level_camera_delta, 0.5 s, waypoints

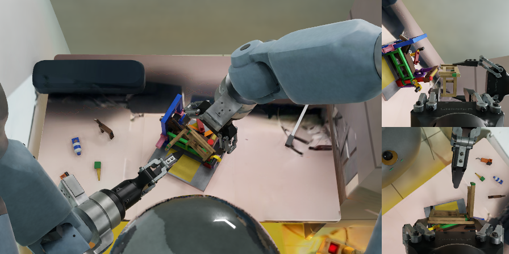R 19 964 432, -31 95 1, -72 -24 65, 86. L -33 944 380, 64 38 67, 41 -90 11, 47. Camera 1215, 0 90 43, 100 0 0

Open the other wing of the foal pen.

R497496496495512499459 L537523534500500500501
